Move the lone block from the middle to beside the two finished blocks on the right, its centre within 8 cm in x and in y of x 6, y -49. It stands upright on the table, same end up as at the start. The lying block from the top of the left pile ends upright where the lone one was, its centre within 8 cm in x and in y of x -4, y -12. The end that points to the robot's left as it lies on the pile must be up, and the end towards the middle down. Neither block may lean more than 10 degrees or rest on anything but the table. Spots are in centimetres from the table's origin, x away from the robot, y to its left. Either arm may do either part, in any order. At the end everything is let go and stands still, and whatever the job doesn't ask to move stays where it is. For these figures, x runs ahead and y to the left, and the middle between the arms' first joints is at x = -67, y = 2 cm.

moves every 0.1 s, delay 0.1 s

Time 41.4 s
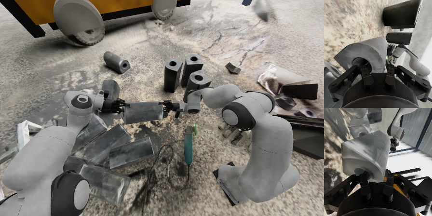C560 R494692367400492506509402517049e591597305 L441666346580558513555420524044e422593229

R501500504 L499496501
R501500504 L499497501
R501500504 L499496501
R501500504 L499496501
R501500504 L499496501
R501500504 L499497501
R501500504 L499496501
R501501504500501499526 L499496501
R501503504500501499526 L499497501
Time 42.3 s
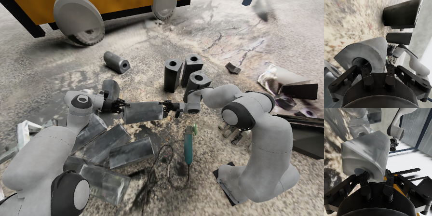C560 R494692367401492506509402517048e592598306 L441666347580558513554420524044e422593229

R507502504500501499526 L499497501
R512500499500500500518 L499497501
R525498496500500500509 L499496501
R534496495 L499497501
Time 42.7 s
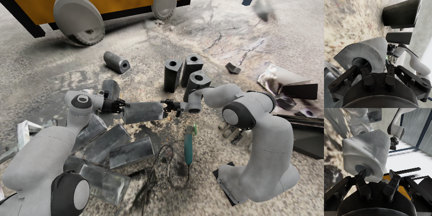C560 R499692368401493507508402517074e594596305 L441666346580558513555420523044e422592229

R538493493500499498500 L499497501
R536492492500498495500 L499497501
R530491493500498494500 L499497501
R529489493499499492505 L499497501
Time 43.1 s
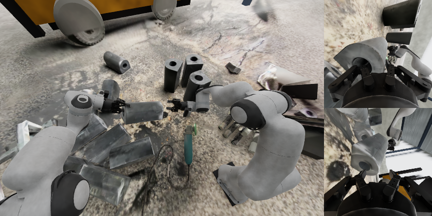C560 R512689367400497506504402517074e599590302 L441666346580558513555420523044e422592229

R531490491499498490505 L499497501
R531489491499498489500 L499497501
R531486491499498490500 L499497501
R529489491499498490500 L499497501
